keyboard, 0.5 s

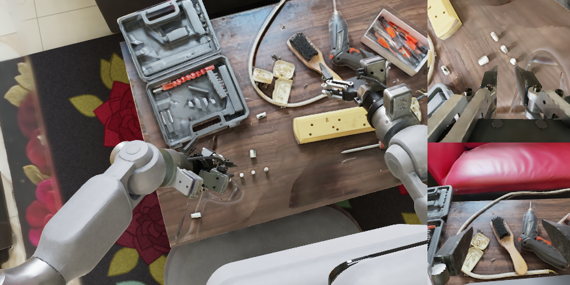R 268 1079 334, -28 59 76, 94 0 35, 88. L 45 1216 110, 62 78 6, -34 34 -88, 23. Camera 1274, 0 99 14, 100 0 0

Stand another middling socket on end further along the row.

L> d14 r2 w13 i9 e12 j12 x1
